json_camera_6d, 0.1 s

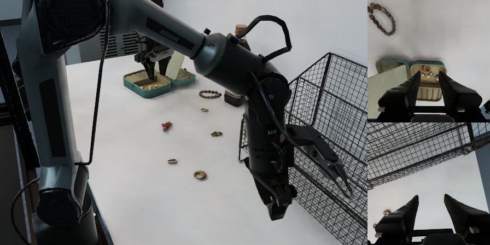R 150 132 575, 18 82 54, 13 53 -84, 59. L -85 -156 1063, 2 84 54, -74 38 -56, 39. Camera 507, 0 -85 -53
{"right": {"position": [0.150, 0.132, 0.575], "rotation": [0.975, -0.222, 0.009, 0.128, 0.526, -0.841], "gripper": 0.059}, "left": {"position": [-0.085, -0.156, 1.063], "rotation": [0.675, 0.387, -0.628, -0.737, 0.379, -0.560], "gripper": 0.039}}

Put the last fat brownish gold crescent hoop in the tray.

{"right": {"position": [0.151, 0.132, 0.575], "rotation": [0.975, -0.223, 0.008, 0.128, 0.527, -0.840], "gripper": 0.060}, "left": {"position": [-0.075, -0.140, 1.025], "rotation": [0.602, 0.413, -0.684, -0.798, 0.342, -0.496], "gripper": 0.039}}
